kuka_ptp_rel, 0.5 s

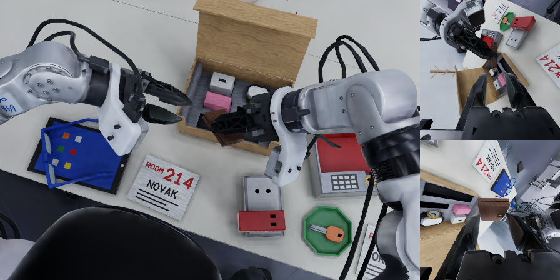R joints -101 -48 73 27 -68 -72 -25, 288 4 160, -12 72 -69, -58 51 63, 41. L joints -58 84 -45 -11 -22 -27 -45, 271 70 181, 23 -81 -54, -57 34 -75, 27. Camera 96 -36 669, 29 10 -95, 33 -94 0

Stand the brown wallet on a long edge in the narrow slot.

R: PTP_REL {A1 -0.13, A2 -0.08, A3 0.12, A4 -0.01, A5 0.07, A6 -0.02, A7 -0.10}
R: GRIP(0.0)
L: PTP_REL {A1 -1.67, A2 -3.37, A3 -0.55, A4 0.24, A5 2.99, A6 0.82, A7 -0.17}
L: GRIP(27.9)
